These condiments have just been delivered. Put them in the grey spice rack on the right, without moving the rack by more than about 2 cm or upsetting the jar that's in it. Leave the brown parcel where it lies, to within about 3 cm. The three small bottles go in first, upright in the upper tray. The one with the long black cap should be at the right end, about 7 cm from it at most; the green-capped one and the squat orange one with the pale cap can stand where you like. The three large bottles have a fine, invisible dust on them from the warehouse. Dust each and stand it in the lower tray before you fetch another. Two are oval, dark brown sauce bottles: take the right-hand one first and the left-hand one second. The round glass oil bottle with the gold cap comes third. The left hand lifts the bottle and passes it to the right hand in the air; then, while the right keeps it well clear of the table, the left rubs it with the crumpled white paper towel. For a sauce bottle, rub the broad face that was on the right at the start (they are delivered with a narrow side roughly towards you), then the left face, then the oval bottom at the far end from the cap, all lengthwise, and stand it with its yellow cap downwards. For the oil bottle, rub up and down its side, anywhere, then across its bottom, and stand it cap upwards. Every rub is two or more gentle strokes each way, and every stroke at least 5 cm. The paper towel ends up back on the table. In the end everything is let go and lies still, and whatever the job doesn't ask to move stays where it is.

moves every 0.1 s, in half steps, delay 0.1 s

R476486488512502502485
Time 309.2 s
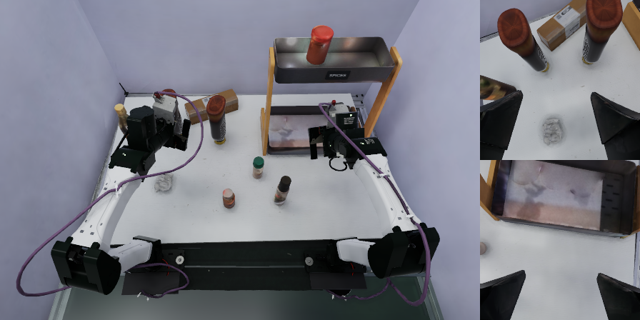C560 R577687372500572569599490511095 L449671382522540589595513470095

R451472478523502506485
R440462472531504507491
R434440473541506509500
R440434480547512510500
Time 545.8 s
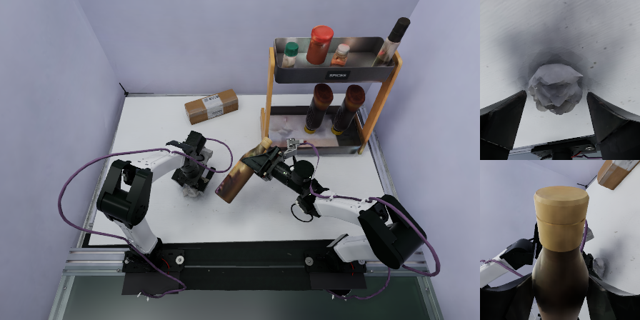C560 R508687360425502566523594524058 L458734356506599514591500458057

L500498500500500500460
L500498500500500500460
L500498500500500500460
L500498500500500500460
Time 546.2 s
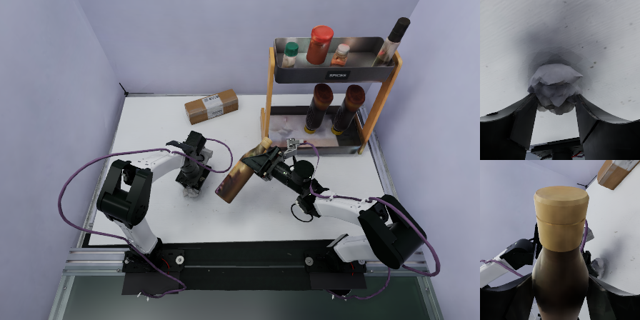C560 R508687360425502566523594524058 L458734356507599514591500457049

L500498500500500500460
R495504505 L500474502
R490510511500500498490 L500450500
R488512514 L506420499502502498490
R485504516 L512394502509504495490
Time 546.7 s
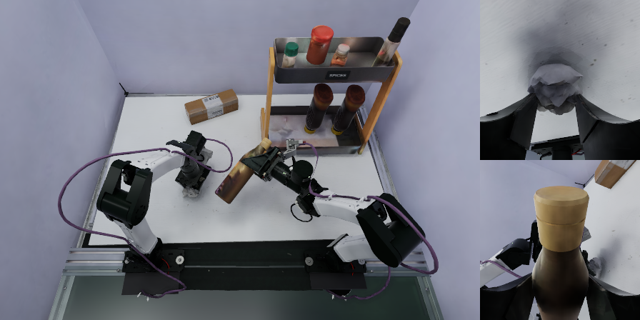C560 R508690361425506566526594521058 L458731355506599512590500457049

R485488518508498503490 L516378501513506494490
R485472516511498506490 L512398498511506494490
R483464517513498506490 L511404492509508493490
R482458521515500509490 L512408488507508493490
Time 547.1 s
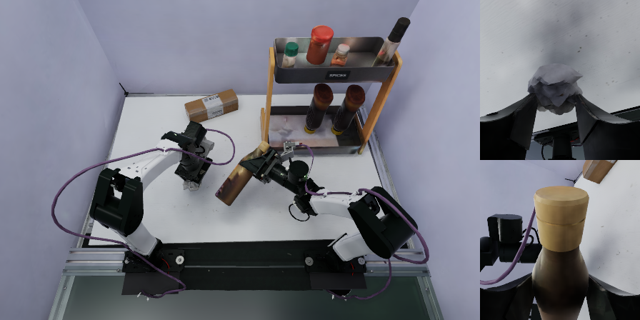C560 R507695361425510566529594518058 L461718357509598518589500455049

R480456525515500509490 L516396486509510493490
R480458523515500509490 L515404492511508492490
R478458523515498509490 L518400491514510490490
R476456522515498509490 L517402485514510490490
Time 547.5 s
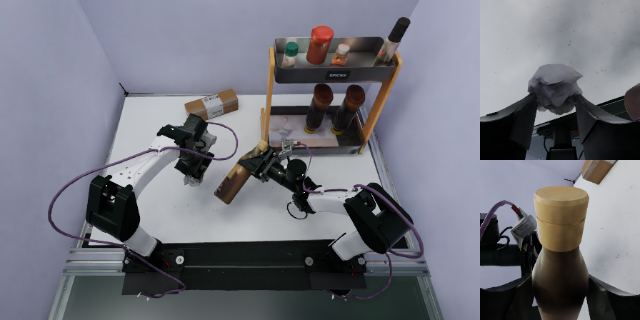C560 R506696363425510566529594519058 L464707356513597522587499451049

R474454524515498509490 L523392484514512490490
R476454520515498509490 L520406487514510490490
R472450520513498508490 L525406486514510490490
R470450519513500510490 L527408482514510490490
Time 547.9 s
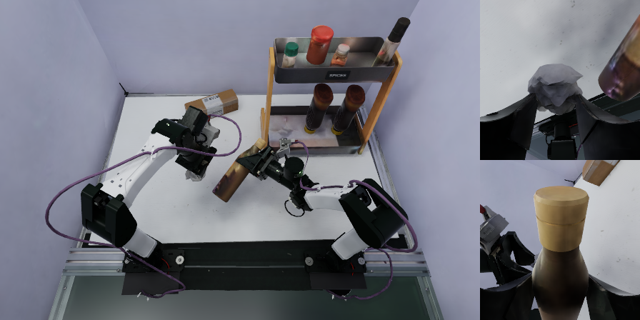C560 R504696365425509566529594520058 L468695355519595526584499446049

R466448523513500510490 L536400480516512490490
R472454522511500508490 L529412485514508490490
R472450524509502510490 L537422482514508490490
R469442525509502510490 L546430479514508490490
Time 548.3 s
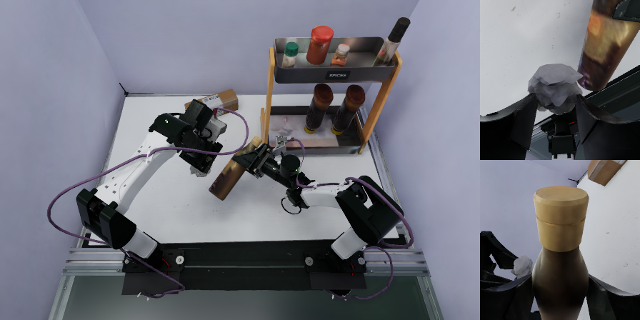C560 R501694367424507565528594521058 L474685354524592530579499439049

R467442525507502509490 L548436480514508490490
R475452518505502509490 L553456486516506490490
R484466514503502507490 L545480495513500492490
R490478511 L540494501513498494490
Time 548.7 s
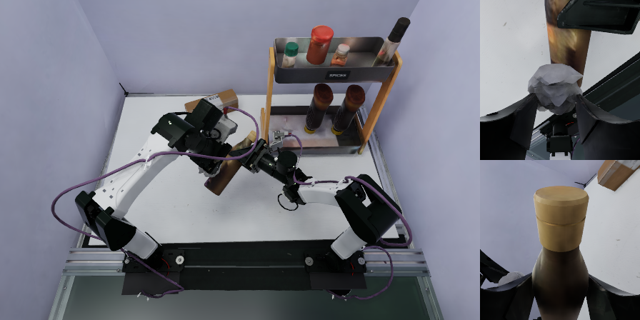C560 R498690369424504565526594524058 L483679349531590531574498432049

R492478511 L531504511511496494490
R492476511501502506490 L519514519511492496490
R490474511501502506490 L508518524509490497490
R492474509503502507490 L508514524509492495490
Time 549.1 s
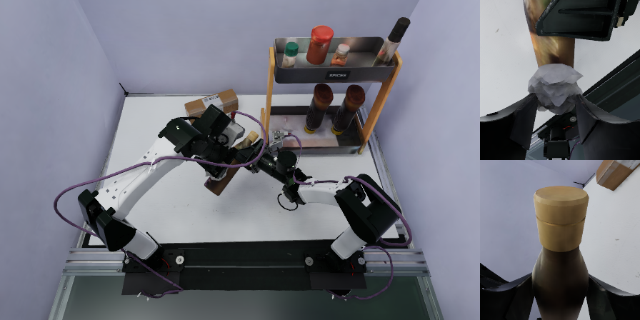C560 R498690369424504565526594523058 L486682349531590532573499432049

R493478507503502505490 L508508524509492495490
R498488502 L508506524509494495490
R500494500 L509506522509494495490
L507510521509494495490
